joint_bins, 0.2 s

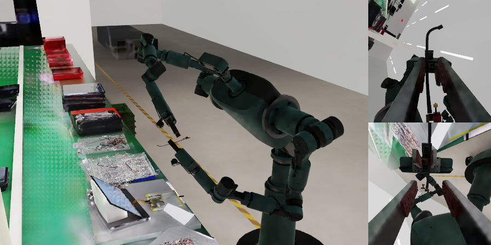R joints 64 62 153 106 148 -29 -113, 569 -60 295, -13 77 -63, -51 -59 -62, 34. L joints -120 -110 128 -113 -86 42 -41, 599 -37 260, 29 -82 50, 54 57 61, 16. Base. Camera 1196 1273 875, -42 -84 -34, -90 44 0

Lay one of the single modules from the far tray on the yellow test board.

130 123 130 128 128 123 128 101 128 128 128 128 128 128 128 28 128 128 128
